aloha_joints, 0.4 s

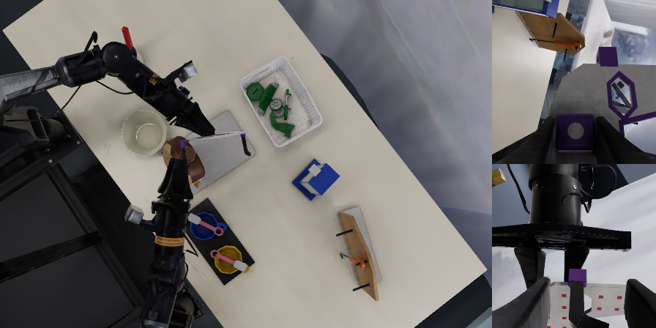R joints 43 66 -37 -11 -29 -57, 261 -26 376, 68 73 6, 22 -29 93, 44. L joints -12 94 -73 -78 56 -3, 349 6 328, 27 -90 -35, 24 -29 93, 22. Camera 348 -131 1175, 3 3 -100, 80 -60 0
[-0.206, 1.641, -1.274, -1.363, 0.985, -0.058, 0.22, 0.748, 1.147, -0.654, -0.197, -0.506, -0.997, 0.45]

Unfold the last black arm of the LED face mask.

[-0.199, 1.645, -1.279, -1.364, 1.015, -0.041, 0.00, 0.727, 1.108, -0.627, -0.221, -0.485, -0.968, 0.45]
